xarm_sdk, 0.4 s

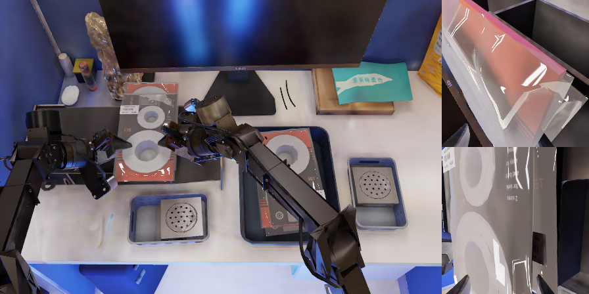R 499 69 168, 34 71 -62, -6 -64 -77, 49. L 506 178 169, 36 -73 -58, 6 64 -77, 49. Camera -7 3 1005, 51 -5 -86, -11 -99 0
right.set_servo_cartesian([499.4, 69.0, 167.7, -128.9, -10.3, -17.4])
right.set_gripper_position(473)
left.set_servo_cartesian([506.4, 177.9, 169.2, -127.0, 15.7, -165.5])
left.set_gripper_position(476)

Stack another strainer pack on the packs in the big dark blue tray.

right.set_servo_cartesian([500.4, 73.5, 164.1, -128.7, -9.9, -18.1])
right.set_gripper_position(419)
left.set_servo_cartesian([510.7, 176.5, 164.7, -127.4, 16.1, -164.8])
left.set_gripper_position(418)
